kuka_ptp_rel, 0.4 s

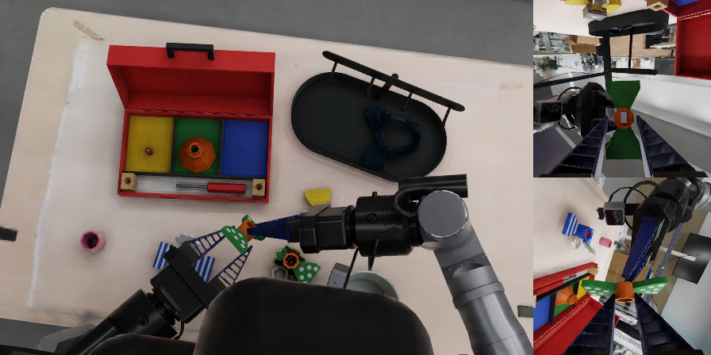R joints -15 -25 26 -85 -98 70 67, 241 40 202, -19 92 -35, -35 27 90, 27. L joints 9 43 -60 -92 36 -45 -67, 223 65 191, 76 -65 -11, 65 76 1, 39. Camera 137 10 1222, 18 2 -98, 14 -99 0

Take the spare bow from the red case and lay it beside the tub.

R: PTP_REL {A1 -1.19, A2 -3.92, A3 -2.79, A4 1.99, A5 -2.21, A6 4.25, A7 -6.07}
R: GRIP(0.0)
L: PTP_REL {A1 1.15, A2 9.50, A3 2.78, A4 -10.69, A5 1.26, A6 12.76, A7 3.90}
L: GRIP(39.3)
